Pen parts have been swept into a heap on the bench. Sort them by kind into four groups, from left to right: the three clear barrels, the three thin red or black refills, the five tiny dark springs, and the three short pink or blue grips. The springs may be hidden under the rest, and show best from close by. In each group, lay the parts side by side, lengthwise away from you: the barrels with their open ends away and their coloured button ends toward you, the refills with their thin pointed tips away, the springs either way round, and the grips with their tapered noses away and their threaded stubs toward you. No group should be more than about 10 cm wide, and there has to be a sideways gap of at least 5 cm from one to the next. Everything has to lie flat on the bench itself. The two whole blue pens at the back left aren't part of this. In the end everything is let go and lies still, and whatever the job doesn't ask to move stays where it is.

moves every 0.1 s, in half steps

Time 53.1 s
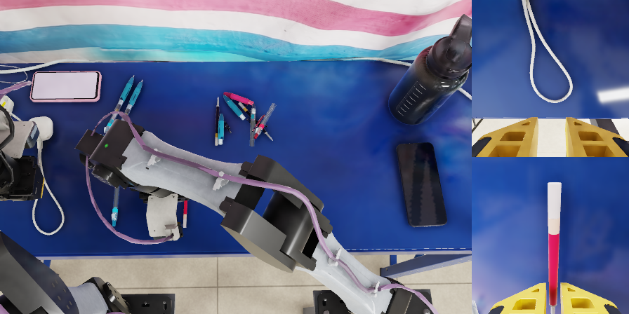C571 R481708306531595509405531500010 L415688299501600498600499501015

R507528486494498494505
R507526486496498494500
R507516486496498494500
R507506488496498494500
R507478490496498496500
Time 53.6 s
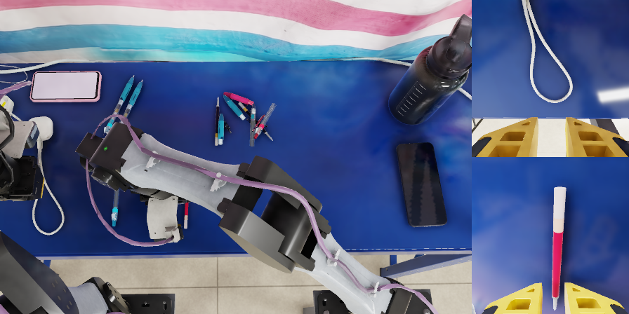C571 R481709305531595508405532499012 L415688299501600498600499501015

R506454492
R522440493500510502500 L514502507502504500500
R540430492502522508500 L527502511502508500500
R573440490501530510500 L549506523502510500500
R587442491503536516500 L569508530502510500500
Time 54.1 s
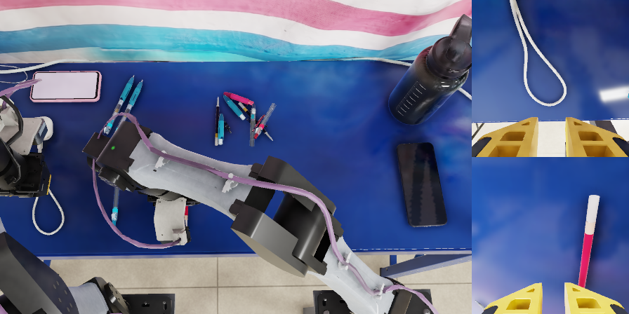C571 R488704303533594507406533504012 L419688302501600498600499497015

R588454501507538522500 L580512532502508500500
R558470505509532523500 L565512522
R550480503509530525500 L563514517502500498500
R552484503507530526500 L565514520502500498500
R568484500507534526500 L579518524500504498500
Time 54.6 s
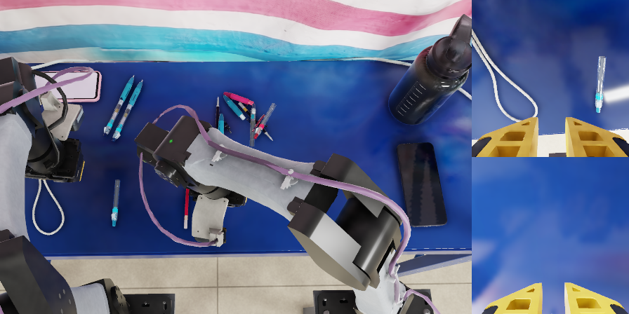C571 R506702303530595504406528521012 L432688308500600500599500489015

R552478505507530526500 L565516518
R548478505509530526500 L563520519500500498500
R552484503507530526500 L567520524500498498500
R568486498505532526500 L578520530500502498500
R554484503505528524500 L563516525
